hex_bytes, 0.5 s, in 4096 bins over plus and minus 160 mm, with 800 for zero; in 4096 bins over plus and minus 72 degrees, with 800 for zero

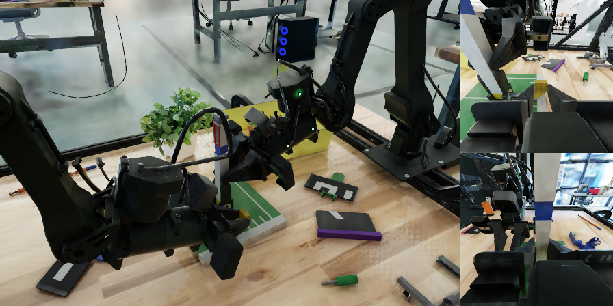R -14 354 468, -82 27 -51, -53 0 85, 18. L 15 395 400, 81 33 49, 53 -3 -85, 19. Camera 452, 0 55 83, 100 0 0

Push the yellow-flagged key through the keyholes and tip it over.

80780B8007F9801804FFF7F77A0803800800800FFF
